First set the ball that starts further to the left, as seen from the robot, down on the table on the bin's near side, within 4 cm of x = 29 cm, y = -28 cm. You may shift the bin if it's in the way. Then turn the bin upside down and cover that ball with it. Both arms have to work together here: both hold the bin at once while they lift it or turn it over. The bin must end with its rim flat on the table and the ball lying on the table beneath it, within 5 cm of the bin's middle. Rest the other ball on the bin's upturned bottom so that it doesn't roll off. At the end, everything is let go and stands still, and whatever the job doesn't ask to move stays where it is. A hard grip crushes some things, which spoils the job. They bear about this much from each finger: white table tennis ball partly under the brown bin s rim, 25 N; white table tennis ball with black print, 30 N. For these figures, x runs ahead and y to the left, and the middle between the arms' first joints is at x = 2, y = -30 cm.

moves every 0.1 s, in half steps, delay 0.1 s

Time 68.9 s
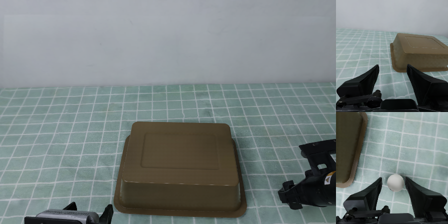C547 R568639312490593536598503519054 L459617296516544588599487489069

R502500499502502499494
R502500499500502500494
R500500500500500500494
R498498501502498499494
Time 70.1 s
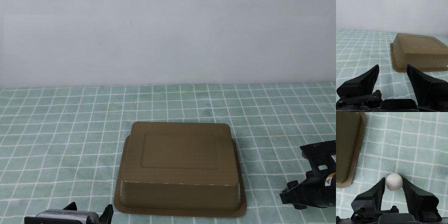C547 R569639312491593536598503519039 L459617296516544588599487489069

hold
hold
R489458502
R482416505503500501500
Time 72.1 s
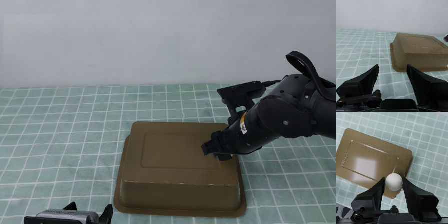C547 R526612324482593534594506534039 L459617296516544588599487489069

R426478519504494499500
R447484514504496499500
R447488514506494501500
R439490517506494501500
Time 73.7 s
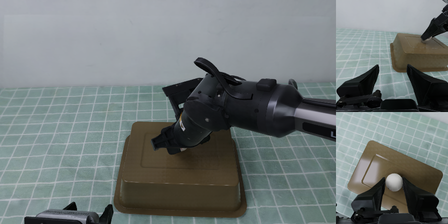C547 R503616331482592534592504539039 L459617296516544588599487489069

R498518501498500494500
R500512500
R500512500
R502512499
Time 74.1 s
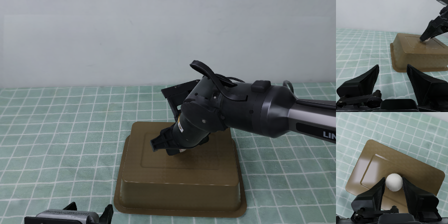C547 R502617331482592534592503539039 L459617296516544588599487489069

R501512497
R501512497
R502512499
R503510498
R502510496
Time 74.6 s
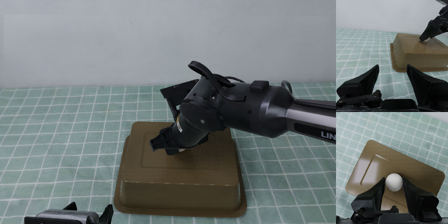C547 R502617331482592535592503539039 L459617296516544588599487489069

R502510496
R503510498
R503508498
R503508498
R503508498
R503506498
R503506498
R503506498
R502506499
R502506499
R502504499
R502504499
R502504499
R502504499
R502504499
R502504499
R502504499
R502504499
R502504499497500499517
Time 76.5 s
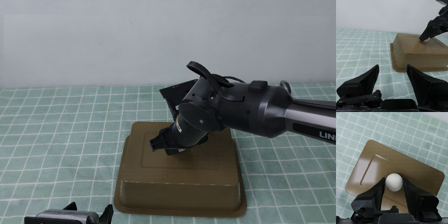C547 R502617331483592535592502539039 L459617296516544588599487489069

R502504499497500499517
R500498500501500502509
R496486501
R496486501
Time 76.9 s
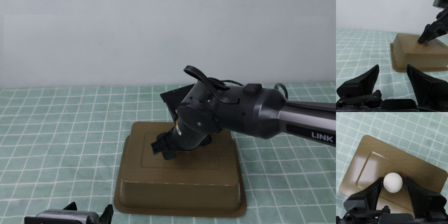C547 R503619331485593533592501539055 L459617296516544588599487489069

R496488501
R502458489
R508430480
R517404472
R523388470
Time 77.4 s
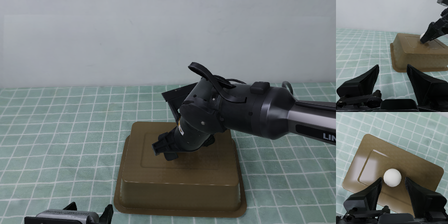C547 R505616328486594532592501539055 L459617296516544588599487489069

R531380471503498505500
R539378471503498505500
R528412481505498504500
R512446492505500504500
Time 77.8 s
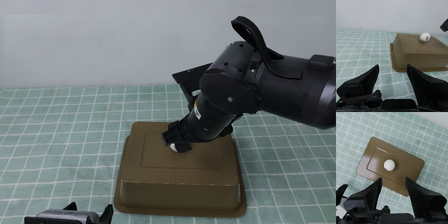C547 R510600322486594531592501540055 L459617296516544588599487489069

R501470502505500504500
R497476507505500504500
R497474507506500506500
R497474507506500506500
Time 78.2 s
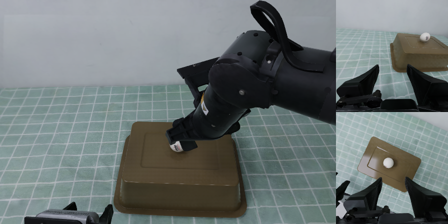C547 R511598321486594531592501540055 L459617296516544588599487489069

R497478507505500504500
R499484506
R499492503
hold
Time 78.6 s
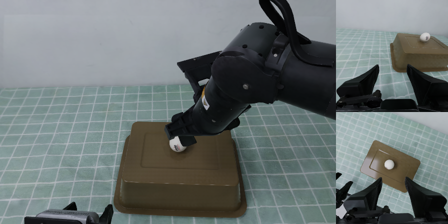C547 R511595322484593533592502540055 L459617296516544588599487489069

hold
hold
hold
hold
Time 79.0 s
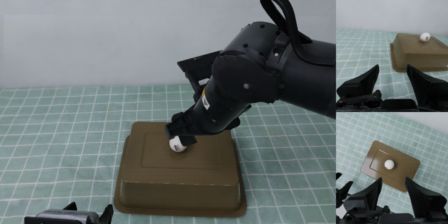C547 R511595322484593533592502540055 L459617296516544588599487489069

hold
hold
hold
hold
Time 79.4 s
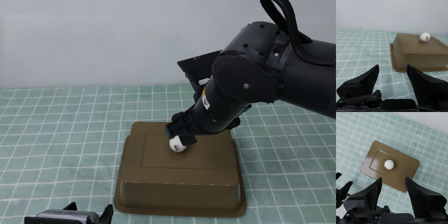C547 R511595322484593533592502540055 L459617296516544588599487489069

hold
hold
hold
hold
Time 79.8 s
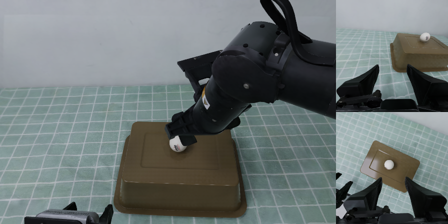C547 R511595322484593533592502540055 L459617296516544588599487489069

done
